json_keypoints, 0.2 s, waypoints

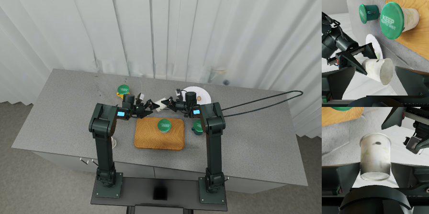R 461 -1 151, 29 89 -35, -17 40 90, 58. L 409 56 169, 33 -82 -47, 0 50 -87, 85. Camera -150 -9 1169, 50 3 -87, 5 -100 0
{"right": {"points": [426.3, -108.2, 192.8, 467.7, -16.7, 116.5, 454.7, 14.5, 186.3]}, "left": {"points": [369.1, 154.6, 225.1, 409.5, 82.6, 123.4, 409.1, 30.4, 214.4]}}

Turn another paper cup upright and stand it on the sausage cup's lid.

{"right": {"points": [417.2, -111.9, 205.3, 462.7, -17.7, 135.3, 461.3, 6.0, 207.6]}, "left": {"points": [382.7, 163.9, 224.7, 419.6, 78.6, 132.1, 432.2, 42.5, 230.9]}}
